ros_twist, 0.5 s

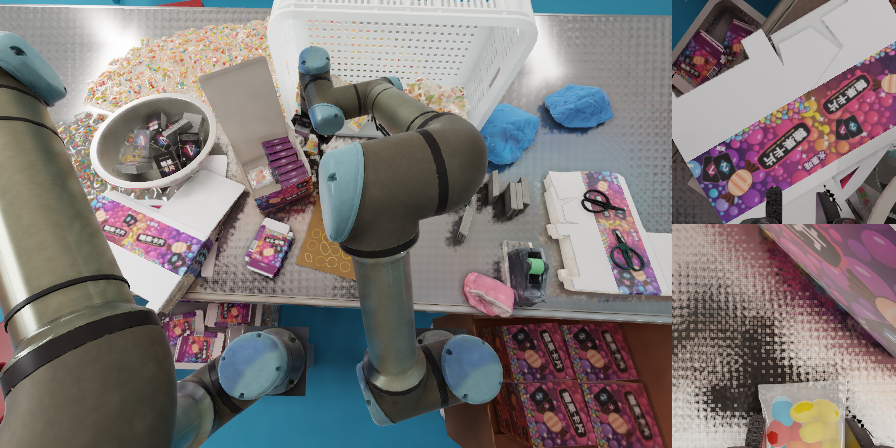R 647 133 25, 0 10 -99, 36 93 10, 42. L 291 575 339, 0 0 -100, 81 59 0, 20. Camera 34 38 852, 37 2 -93, 1 -100 -2

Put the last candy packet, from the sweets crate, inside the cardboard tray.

right_twist: {linear: {x: -0.040, y: -0.059, z: 0.065}, angular: {x: -0.09, y: -0.01, z: -0.29}}
right_gripper: {position: 0.032}
left_twist: {linear: {x: 0.000, y: 0.000, z: 0.000}, angular: {x: 0.00, y: 0.00, z: 0.00}}
left_gripper: {position: 0.019}
